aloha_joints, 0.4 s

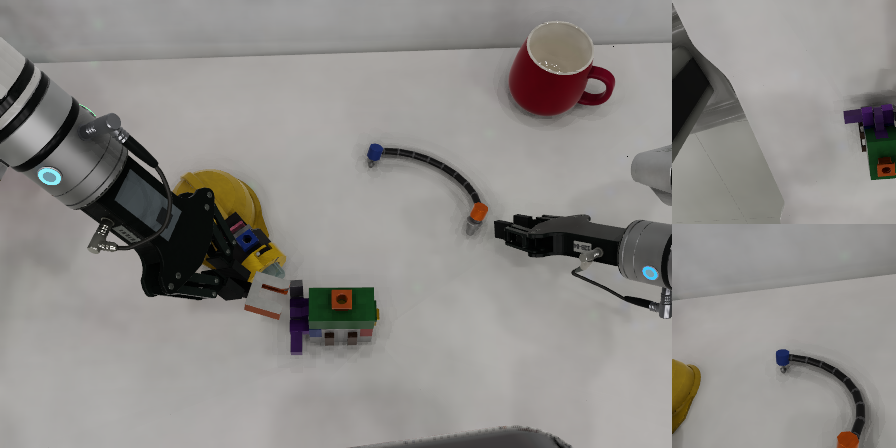R joints 10 91 -112 -67 105 36 -44, 407 -210 62, 54 54 -65, 33 -84 -43, 24. L joints -61 -89 99 53 -94 -104 258, 313 77 237, -31 -54 -78, 93 -36 -13, 9. Camera 98 21 775, 43 -5 -90, -12 -99 0
[-1.061, -1.557, 1.735, 0.920, -1.634, -1.822, 4.511, 0.15, 0.171, 1.589, -1.956, -1.174, 1.833, 0.632, -0.764, 0.39]

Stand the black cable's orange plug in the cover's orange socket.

[-1.061, -1.557, 1.734, 0.920, -1.634, -1.822, 4.511, 0.00, 0.214, 1.616, -1.945, -1.111, 1.841, 0.641, -0.791, 0.39]
